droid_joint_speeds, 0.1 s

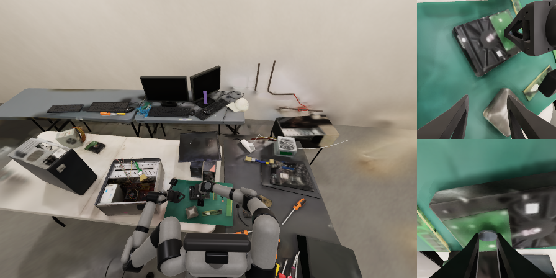R joints -41 1 -73 -63 -73 -14 -60, 467 74 39, 32 -5 -94, 12 99 -1, 18. L joints 18 48 15 -128 43 66 -33, 394 218 111, 34 -59 -74, -41 -79 44, 40. Camera -115 14 1223, 68 2 -73, 1 -100 -2

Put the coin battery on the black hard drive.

[0.01, -0.01, 0.01, 0.02, -0.02, -0.01, 0.02, 0.85, 0.00, 0.00, 0.00, 0.00, 0.00, 0.00, 0.00, 0.56]
